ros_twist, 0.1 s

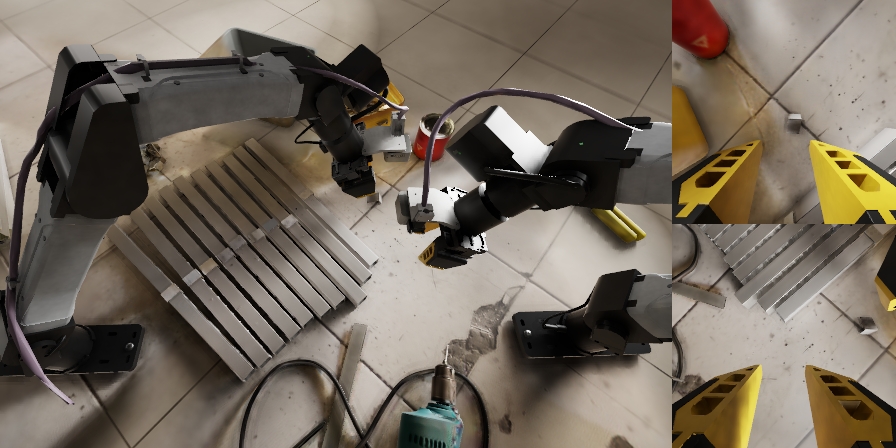R 134 -152 82, -1 49 -87, 100 -1 -2, 42. L 284 -74 58, -1 -44 -90, -100 0 1, 47. Camera -86 0 547, 49 -2 -87, -3 -100 1

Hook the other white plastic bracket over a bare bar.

right_twist: {linear: {x: 0.000, y: 0.000, z: 0.000}, angular: {x: 0.00, y: 0.00, z: 0.00}}
right_gripper: {position: 0.042}
left_twist: {linear: {x: 0.003, y: -0.001, z: 0.003}, angular: {x: 0.00, y: 0.00, z: 0.00}}
left_gripper: {position: 0.047}
